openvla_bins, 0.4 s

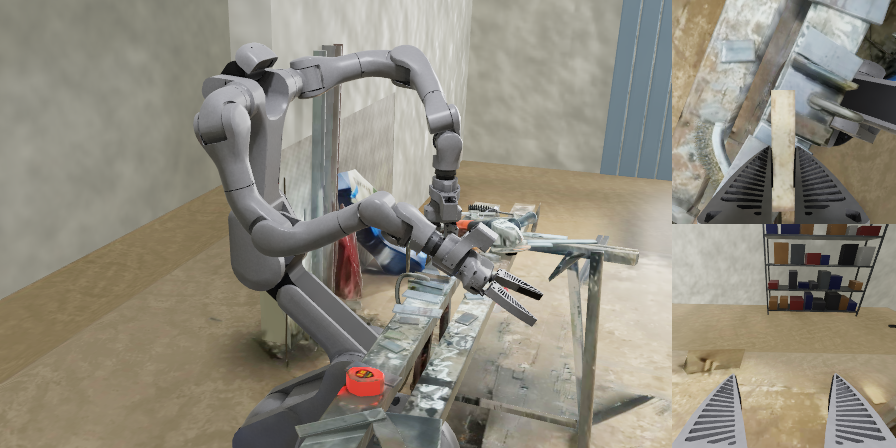R 425 179 1490, 83 54 -15, -36 30 -88, 119. L 295 98 1969, -1 94 35, -100 1 -4, 28. Base. Camera 818, 0 -94 -34

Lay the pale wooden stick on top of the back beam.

128 128 128 128 128 128 253 181 140 72 128 181 145 0 128 128 128
